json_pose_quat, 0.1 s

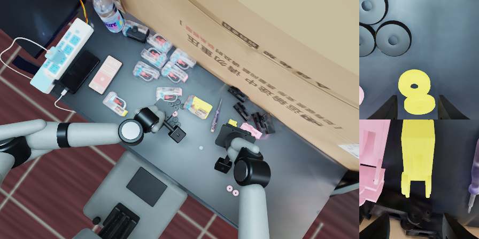R 558 -122 81, 38 9 -92, -25 97 0, 35. L 450 106 15, 0 1 -100, -99 11 0, 27. Camera 441 -2 834, 6 6 -100, 59 -81 -1
{"right": {"position": [0.558, -0.122, 0.081], "rotation": [0.200, -0.122, 0.972, 0.023], "gripper": 0.035}, "left": {"position": [0.450, 0.106, 0.015], "rotation": [0.004, -0.667, 0.745, 0.002], "gripper": 0.027}}

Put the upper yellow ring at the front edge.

{"right": {"position": [0.549, -0.120, 0.060], "rotation": [0.197, -0.114, 0.974, 0.022], "gripper": 0.037}, "left": {"position": [0.448, 0.107, 0.014], "gripper": 0.010}}
